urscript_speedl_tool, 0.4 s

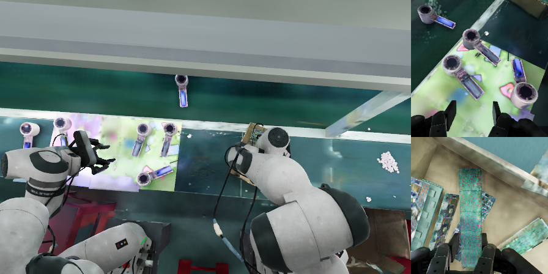R 236 1163 222, 1 100 4, 4 4 -100, 37. L -374 1007 191, 52 82 25, 43 0 -90, 56. Camera 1181, 0 97 25, 100 0 0

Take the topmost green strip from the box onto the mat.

speedl(in_tool([-0.001, 0.001, -0.001, 0.00, 0.01, 0.00]), a=5) # right
rq_move(177) # right
speedl(in_tool([0.000, 0.000, 0.000, 0.00, 0.00, 0.00]), a=5) # left
rq_move(95) # left
